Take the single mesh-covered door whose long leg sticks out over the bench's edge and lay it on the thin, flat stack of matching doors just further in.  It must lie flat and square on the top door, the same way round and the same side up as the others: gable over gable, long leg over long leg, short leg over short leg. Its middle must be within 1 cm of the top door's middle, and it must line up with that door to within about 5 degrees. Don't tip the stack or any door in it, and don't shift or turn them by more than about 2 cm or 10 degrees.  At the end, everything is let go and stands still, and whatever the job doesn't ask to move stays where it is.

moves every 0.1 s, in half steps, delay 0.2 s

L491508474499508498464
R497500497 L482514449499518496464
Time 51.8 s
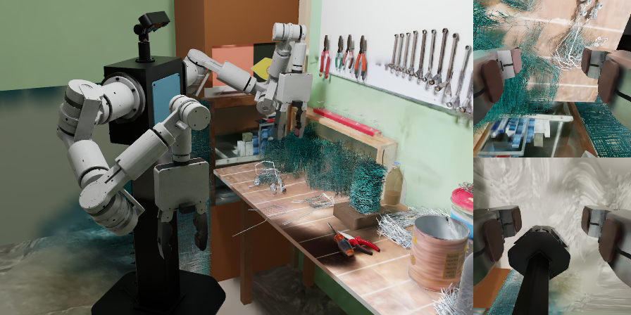C520 R458693578499600501412500452101e412632535 L553664775491600498415492449102e536621811

R497500497 L472522427499526496500e502496489
L466526410500532494500e505492485
L466528410502534493500
L464530411500532494500
L465528406498532494500
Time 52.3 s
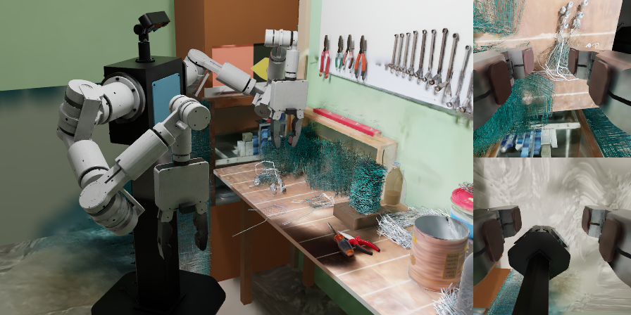C520 R458693578499600501412500452101e412632535 L546669758495600500406496467065e536622805

L465528406500534494500e495502444
L463528407500534494500e493502443
L464528411500534494500
L465528406498532494500
L465528406501532496500
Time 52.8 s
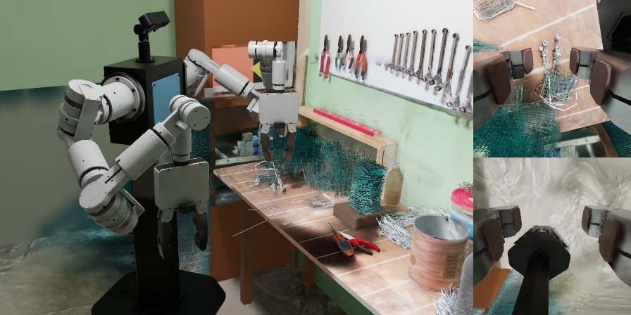C520 R458693578499600501412500452101e412632535 L538677733502600500400502498066e534624789

L464528409501532496500
L464528409500532494500e471514430
L464530409500532494500e467516429
L460532406499532496500
L464536411500532494500
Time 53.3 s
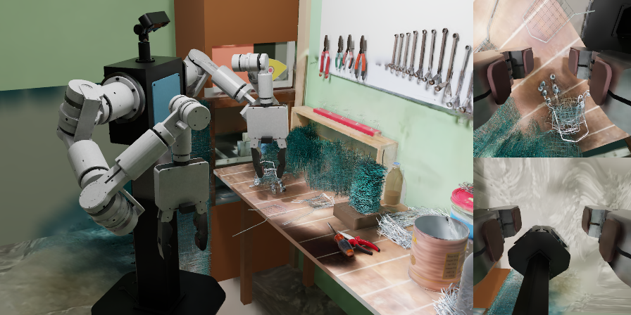C520 R458693578499600501412500452101e412632535 L529685707508600498404508527067e528626771

L467538412500532494500
L465540413500534494500e461514444
L466542415500532494500e457518445
L461548414501532496500
L466548416501532496500
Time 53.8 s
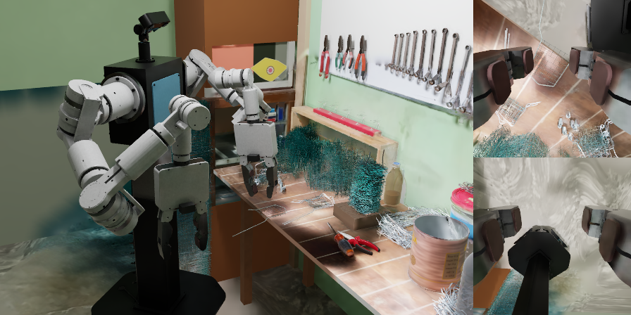C520 R458693578499600501412500452101e412632535 L520695682513599494418514555066e520628756

L476538438501524496500
L483530459501516497500e458532470
L490516478500508500500
L492506496
hold
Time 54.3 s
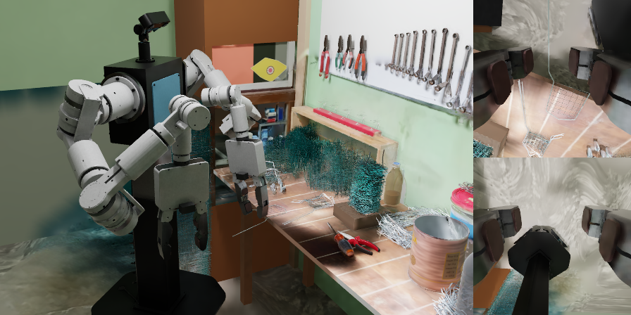C520 R458693578499600501412500452101e412632535 L513704665516598491433517572067e510632746

hold
hold
hold
hold
hold
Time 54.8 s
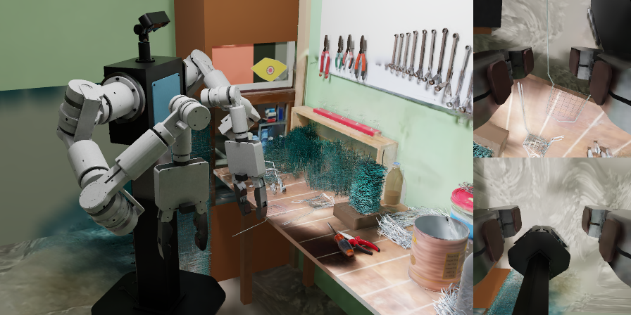C520 R458693578499600501412500452101e412632535 L513705664515598491433517572066e509632745

hold
hold
hold
L511514500500498500475
L520528497500498500472
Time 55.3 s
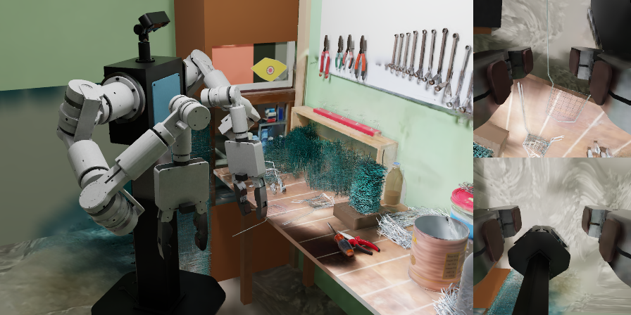C520 R458693578499600501412500452101e412632535 L513705664515598491433517572067e509633745

L520540497
L516546498e486532507
L510542499e482532504
L503536497
L501524497500500500505
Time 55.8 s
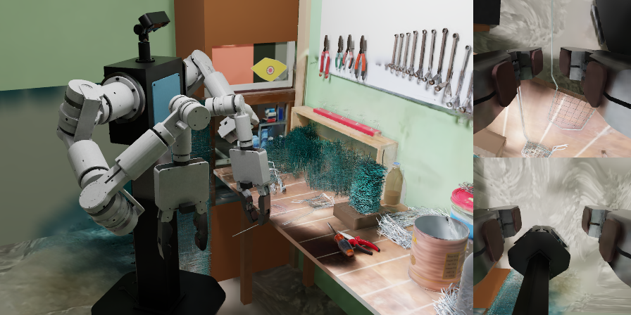C520 R458693578499600501412500452101e412632535 L518713664516598491433517572036e508637747

L503516501
L501510502e487516498
L500504500e486514496
L495500498
L500500500
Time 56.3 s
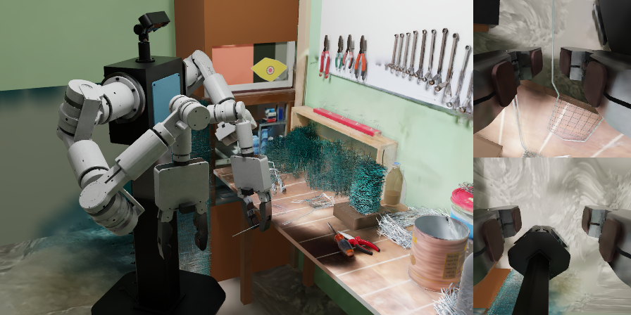C520 R458693578499600501412500452101e412632535 L518718663516598491433518572039e506641747

hold
hold
hold
hold
hold
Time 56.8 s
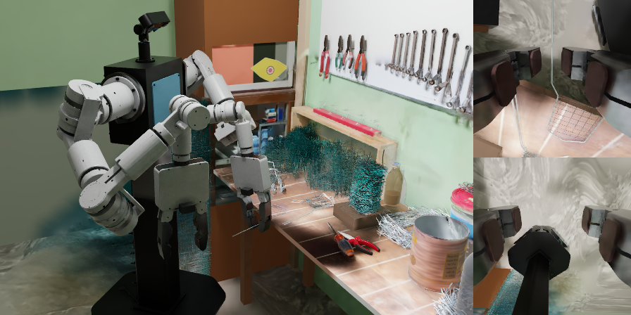C520 R458693578499600501412500452101e412632535 L518718663515598491432517572041e505641747

hold
hold
hold
hold
hold
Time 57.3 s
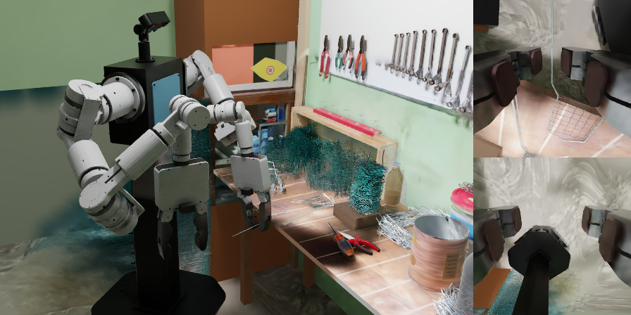C520 R458693578499600501412500452101e412632535 L518718663515598491433517572037e505641747

hold
hold
L500500500500500500475
L498500501500500500479
L500500500500500500505
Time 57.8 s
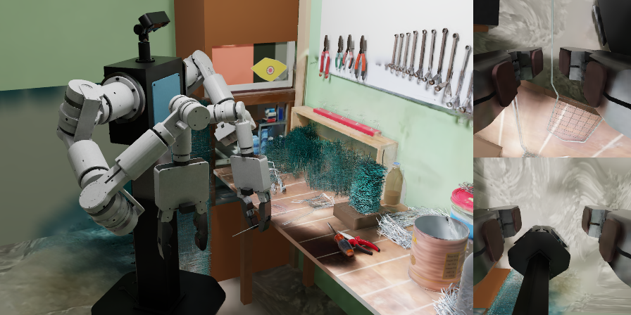C520 R458693578499600501412500452101e412632535 L518718663515598491433517572025e505641747

hold
L500500500500500500505
hold
hold
hold
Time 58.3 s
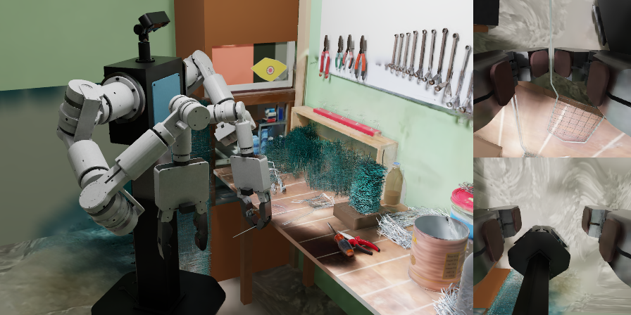C520 R458693578499600501412500452101e412632535 L518718663515598491433517572012e505641747

hold
hold
hold
hold
hold
hold
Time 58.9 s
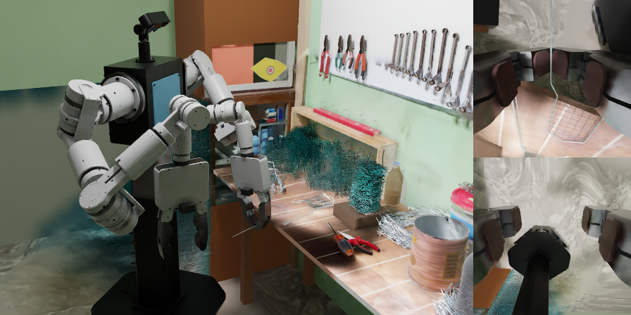C520 R458693578499600501412500452101e412632535 L518718663515598491433517572013e505641747

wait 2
L500494500
L500490500
L500482500
L500476500
L501470497
L501466497
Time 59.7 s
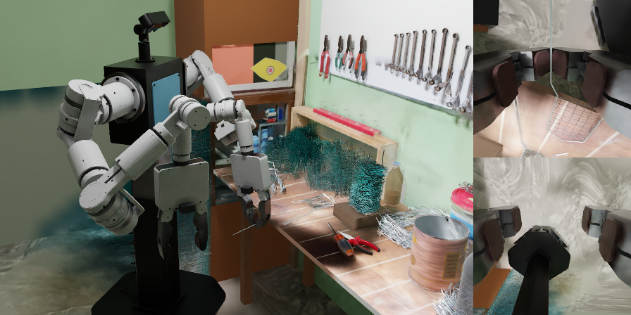C520 R458693578499600501412500452101e412632535 L518716663515598491433517572013e505640747

L502468499
L502472499
L499484498
L502494499
L500500500
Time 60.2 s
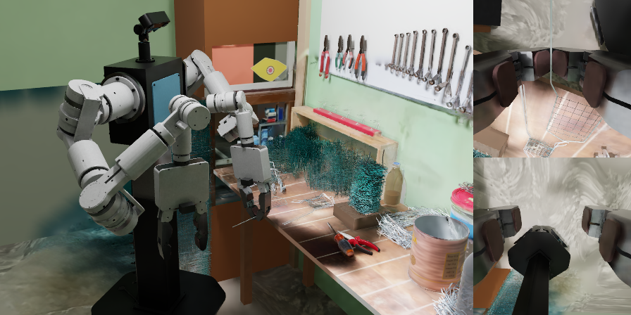C520 R458693578499600501412500452101e412632535 L518709663515598491433517572013e508635746

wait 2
L510500505
L520500508
L532500512
L541498515500502500500
L552498520500504500500
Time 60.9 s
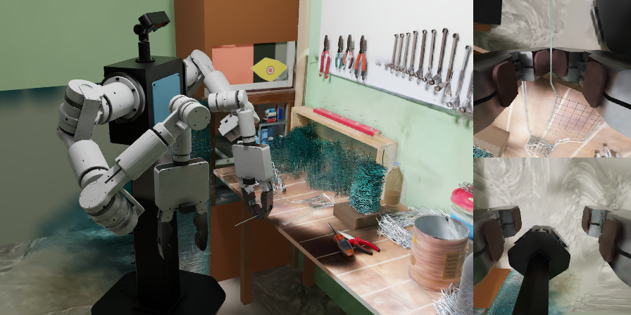C520 R458693578499600501412500452101e412632535 L521708665515598491433517572013e509634747

L559498524
L564498526500502500500e519502525
L562498525e517502524
L560500526500502500500
L562500525500504500500
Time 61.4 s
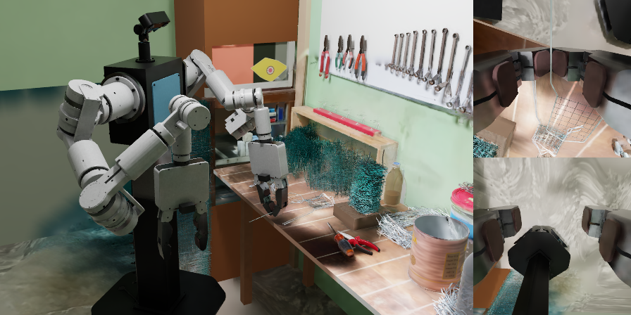C520 R458693578499600501412500452101e412632535 L535708670515598491435517574013e515633753

L564500526
L564500526500504500500
L562502525
L562504525500502500500
L557506522
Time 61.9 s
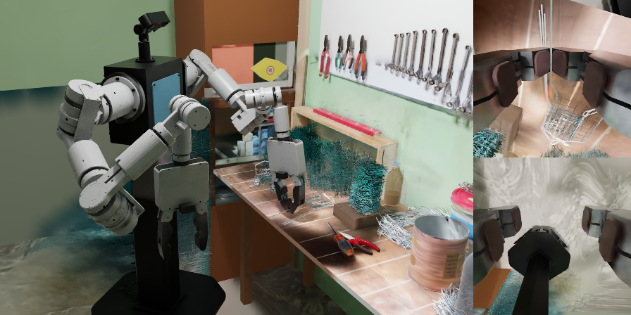C520 R458693578499600501412500452101e412632535 L552708677514599490438517576013e521631760

L552506522500502500500
L538506516
L526504512
L511502507
Le494506496
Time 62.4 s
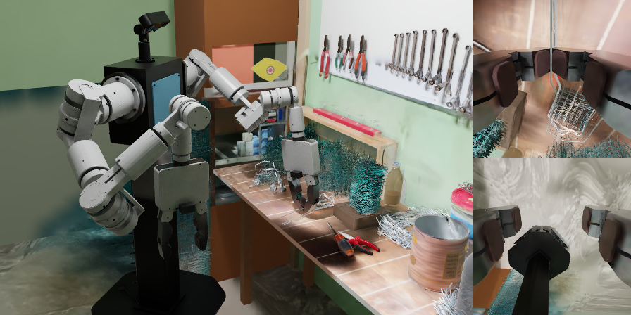C520 R458693578499600501412500452101e412632535 L565709682514599490439516577013e524629764

Le494506494
hold
hold
hold
hold
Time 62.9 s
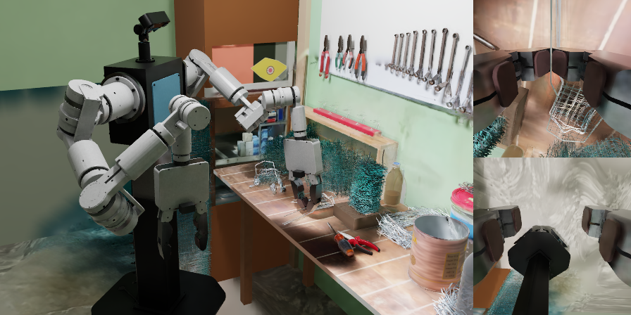C520 R458693578499600501412500452101e412632535 L566709682514598489439517577013e524629765

hold
L497500497499502503500
L494500496
L492504496496500506500
L492510496494500508500
L496510499496500508500
L498510501496500506500
L500508500
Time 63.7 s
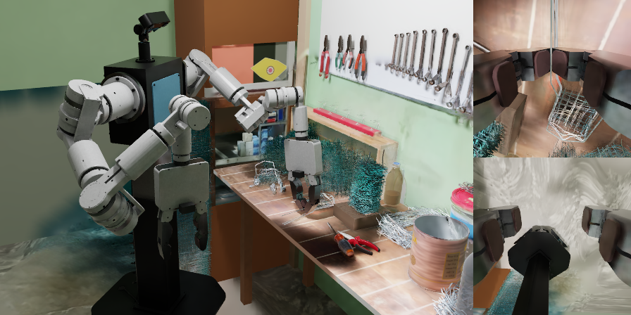C520 R458693578499600501412500452101e412632535 L564710681509599487439516578013e525630766

L501506502499500503500
hold
hold
hold
hold
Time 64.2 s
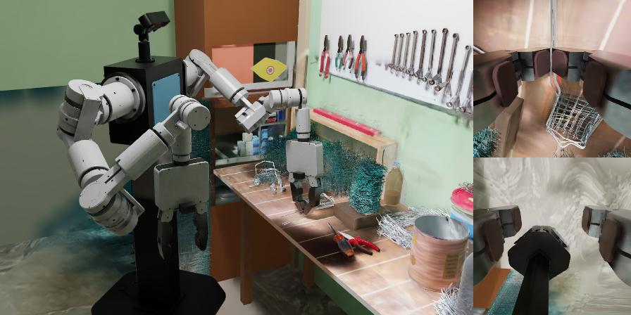C520 R458693578499600501412500452101e412632535 L564712682506599485439516577013e525631767

L500500500500500500540
L500500500500500500540
L500498500500500500540
L500498500500500500540
L500492500500500500524
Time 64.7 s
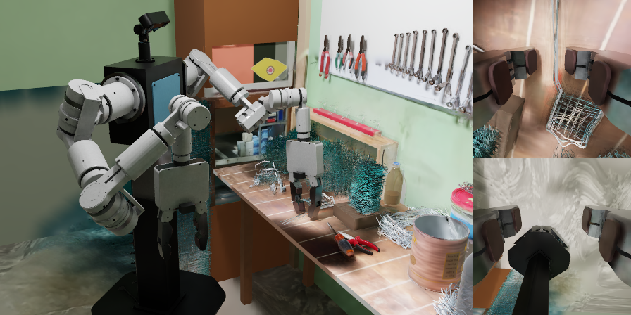C520 R458693578499600501412500452101e412632535 L564711681506599484439517577058e525630767

L499486503500500500509
L496466508
L496446508
L498432507e517460505
L497424510e519456506
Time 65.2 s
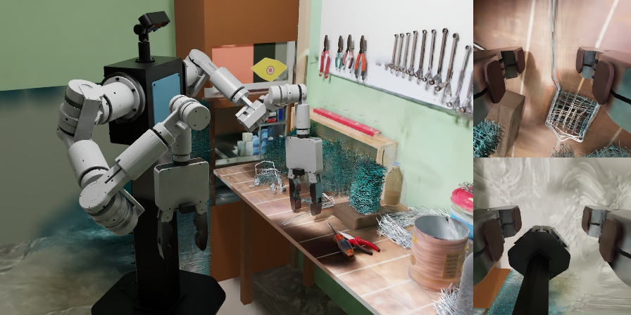C520 R458693578499600501412500452101e412632535 L563707682506599484439516578092e526629767

L501438510
L500456506
L499476503
L500494500
hold
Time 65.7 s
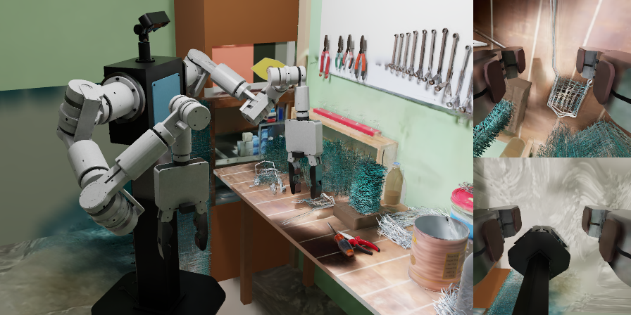C520 R458693578499600501412500452101e412632535 L563692684506599484439516578092e529621768

hold
hold
hold
hold
hold
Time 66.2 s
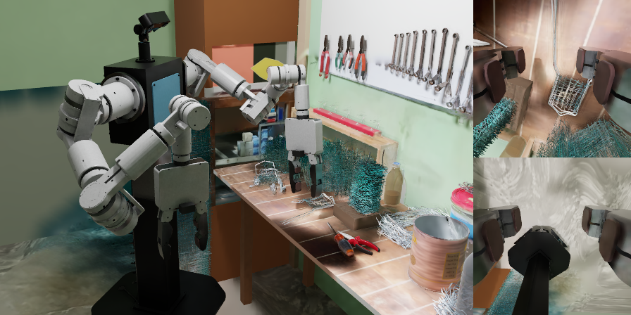C520 R458693578499600501412500452101e412632535 L563691684506599484439516577092e529620768

hold
hold
hold
hold
hold
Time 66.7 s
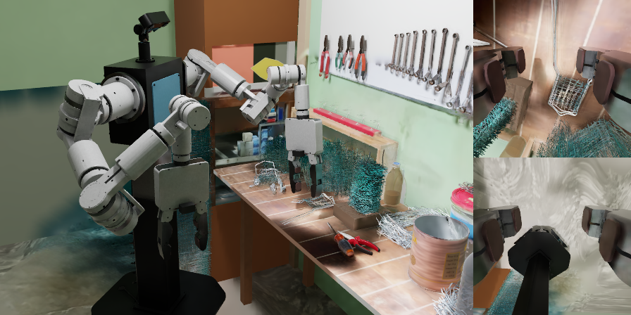C520 R458693578499600501412500452101e412632535 L563691684506599484439516577092e529620768

hold
hold
hold
hold
hold
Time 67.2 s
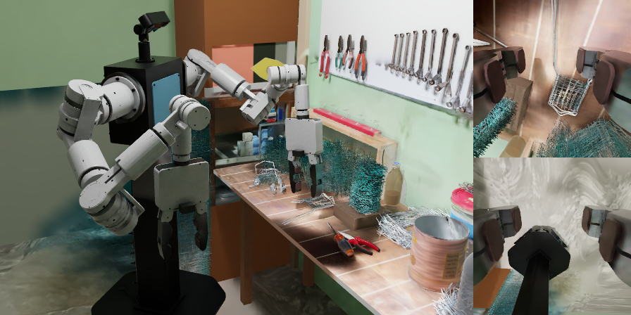C520 R458693578499600501412500452101e412632535 L563691684506599484439516577092e529620768

done
